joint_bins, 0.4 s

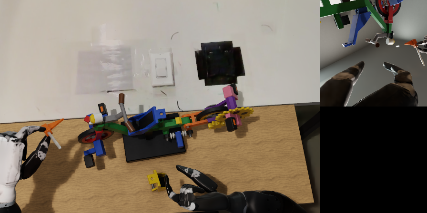R joints -19 -35 32 -38 -138 -11 -32, 317 -35 209, 82 57 3, -56 80 23, 30, tips 15 86 170, 14 133 189, 6 91 124, -8 97 116, -31 110 118. L joints -16 59 -20 -33 6 18 26, 414 227 303, 60 -76 -23, 58 22 78, 13, tips -11 101 162, -12 141 168, -3 110 116, 11 112 111, 35 114 109. Camera 139 15 1118, 35 -4 -94, -12 -99 0

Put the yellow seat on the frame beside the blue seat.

136 136 167 113 108 103 188 96 128 128 128 128 128 128 128 128 128 128 128 128 128 128 128 128 128 128 128 128 128 128 0 128 128 128 128 128 128 128 128 128 128 128 128 128 128 128
